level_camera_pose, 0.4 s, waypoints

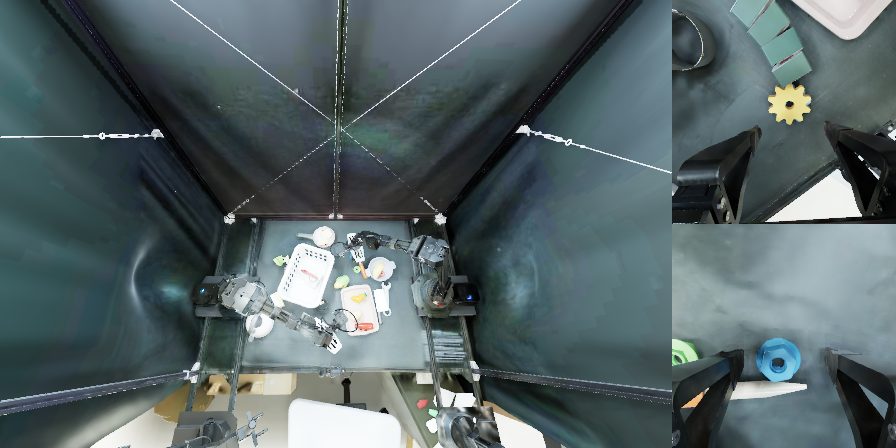R 106 1249 440, -18 98 -4, -27 -1 96, 57. L -22 1194 50, 8 99 9, 71 1 -70, 60. Camera 1269, 2 90 44, 100 -2 0
R526812360482598496473499596057 L495799263508599509571501430060

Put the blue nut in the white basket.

R526816358484599495473501596056 L495799263508599509571501429060
